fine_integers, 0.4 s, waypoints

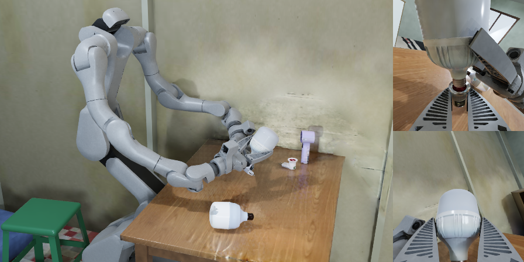R 628 28 200, 57 81 17, 81 -50 -31, 101. L 579 -2 113, 44 -84 -31, -67 -54 51, 35. Camera 961 -1668 885, -32 88 -34, 94 34 0
62774,2751,19990,-15075,-4970,-15121,10087,57936,-194,11251,19466,-5238,9864,3513

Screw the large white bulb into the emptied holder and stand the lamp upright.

62109,2523,18989,-15086,-4860,-15078,8964,57934,-200,11258,19473,-5247,9867,0
